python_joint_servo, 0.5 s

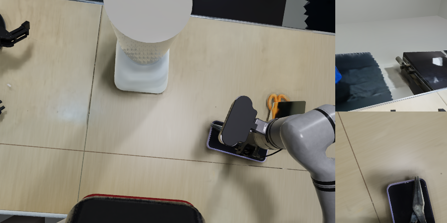R joints 10 106 -104 -108 -148 -105 138, 216 -255 70, 0 0 -100, 93 -36 0, 49. L joints 1 -123 58 93 125 65 -131, 418 310 154, 76 -25 -60, -28 -96 4, 66. Camera 161 10 848, 13 -9 -99, 8 -99 10
right.servo_j([0.174, 1.845, -1.808, -1.882, -2.588, -1.833, 2.406])
right.gripper.move(0.049)
left.servo_j([0.023, -2.141, 1.008, 1.631, 2.185, 1.140, -2.280])
left.gripper.move(0.066)

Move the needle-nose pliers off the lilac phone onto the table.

right.servo_j([0.199, 1.855, -1.846, -1.833, -2.597, -1.789, 2.424])
right.gripper.move(0.048)
